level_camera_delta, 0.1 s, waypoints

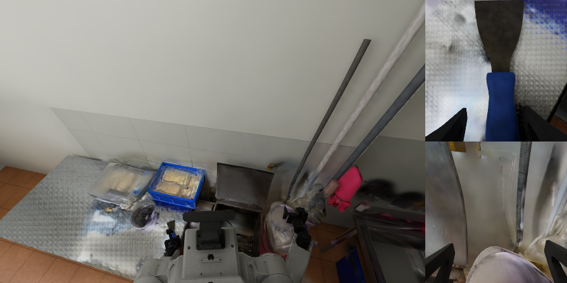R 474 1121 489, 10 27 96, 99 1 -11, 89. L -329 1402 392, -22 79 57, 94 1 34, 55. Camera 1424, -2 71 70, 100 3 0

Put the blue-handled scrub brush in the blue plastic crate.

R501500499500499500501 L502500500500499500445
